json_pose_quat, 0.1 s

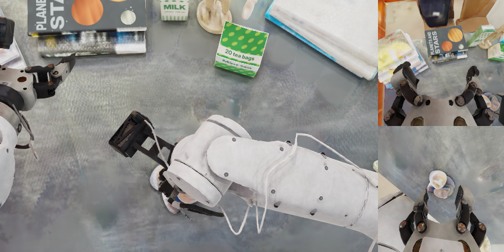R 274 29 71, 3 24 -97, 79 -60 -12, 69. L 454 245 206, 80 -12 -59, -14 -99 0, 120. Camera 222 6 913, 15 0 -99, -3 -100 0
{"right": {"position": [0.274, 0.029, 0.071], "rotation": [0.101, -0.892, -0.437, -0.064], "gripper": 0.069}, "left": {"position": [0.454, 0.245, 0.206], "rotation": [0.033, 0.890, -0.064, 0.451], "gripper": 0.120}}

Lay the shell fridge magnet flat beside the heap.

{"right": {"position": [0.272, 0.039, 0.062], "rotation": [0.060, -0.884, -0.462, -0.034], "gripper": 0.068}}
